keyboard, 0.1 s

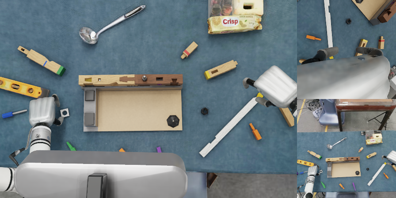R 311 919 161, -28 96 -1, -67 -19 72, 40, tips 3 96 122, -9 131 148, -17 78 93, -35 75 87, -51 83 81. L -314 1102 126, 34 94 8, -23 0 97, 36, tips -1 88 123, 19 120 151, 18 80 75, 34 84 73, 51 87 68. Camera 1136, 0 99 15, 100 0 0

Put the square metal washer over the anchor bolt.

R> z6 L> f3 w1 z6
